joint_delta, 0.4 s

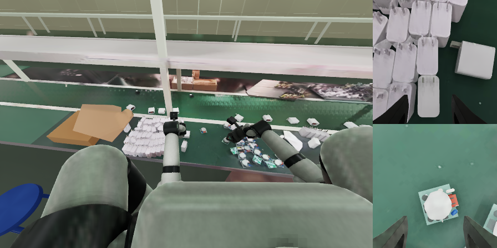R joints -4 39 -14 -108 7 53 -33, 536 -220 69, 40 31 -86, 61 -79 0, 49. L joints 17 -11 -9 -121 -10 73 8, 537 127 107, 59 4 -80, 9 -100 1, 38. Torso joints 680. Base. Camera 62 59 669, 70 0 -72, 1 -100 0

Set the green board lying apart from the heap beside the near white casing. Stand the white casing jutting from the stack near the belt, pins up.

R478439482610460449496501 L500502525594498358490495 B500500500
